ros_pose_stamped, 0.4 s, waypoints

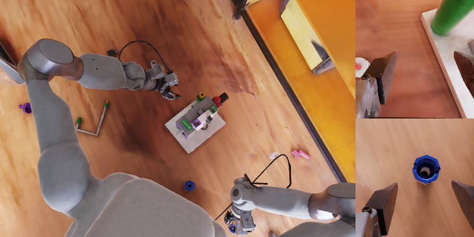R 88 -287 101, -35 -22 -91, -54 84 0, 57. L 481 189 142, 32 -47 -82, -70 -70 13, 58. Camera 122 3 1427, 19 10 -98, 46 -89 0
right_pose: {position: {x: 0.0884, y: -0.2868, z: 0.1011}, orientation: {x: 0.274, y: -0.938, z: 0.059, w: 0.206}}
right_gripper: {position: 0.0572}
left_pose: {position: {x: 0.4809, y: 0.1887, z: 0.1424}, orientation: {x: 0.888, y: -0.347, z: 0.249, w: 0.170}}
left_gripper: {position: 0.0582}

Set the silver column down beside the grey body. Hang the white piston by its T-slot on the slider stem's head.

right_pose: {position: {x: 0.0879, y: -0.2862, z: 0.1014}, orientation: {x: 0.274, y: -0.938, z: 0.058, w: 0.206}}
right_gripper: {position: 0.0561}
left_pose: {position: {x: 0.5070, y: 0.2088, z: 0.0943}, orientation: {x: 0.959, y: -0.145, z: 0.221, w: 0.100}}
left_gripper: {position: 0.0578}
